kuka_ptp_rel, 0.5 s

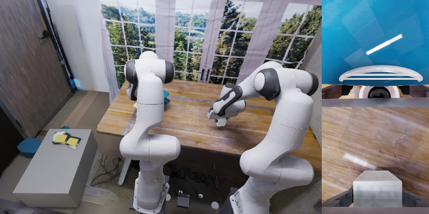R joints -1 23 15 -134 -13 154 49, 491 -116 80, -2 0 -100, 34 -94 0, 53. L joints 9 32 8 -117 -25 153 114, 584 427 88, 14 -8 -99, -52 -85 0, 78. Camera -477 111 1025, 73 14 -67, 19 -98 0

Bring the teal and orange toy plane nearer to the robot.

R: PTP_REL {A1 -5.77, A2 -0.69, A3 -1.36, A4 -1.69, A5 0.94, A6 1.21, A7 -7.78}
R: GRIP(43.0)
L: PTP_REL {A1 0.09, A2 -0.07, A3 -0.03, A4 -0.11, A5 -0.01, A6 0.07, A7 0.54}
L: GRIP(68.7)
